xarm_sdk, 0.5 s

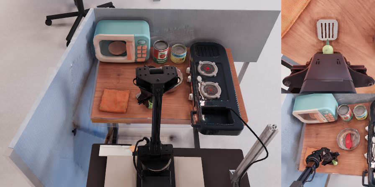R 254 16 24, -3 -1 -100, 61 -79 -1, 21. Camera -366 38 889, 61 1 -79, 1 -100 0
arm.set_servo_cartesian([254.5, 16.3, 23.9, -179.5, 1.5, 37.4])
arm.set_gripper_position(323)

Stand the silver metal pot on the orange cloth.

arm.set_servo_cartesian([253.9, 13.9, 17.7, -180.1, 0.6, 39.2])
arm.set_gripper_position(612)
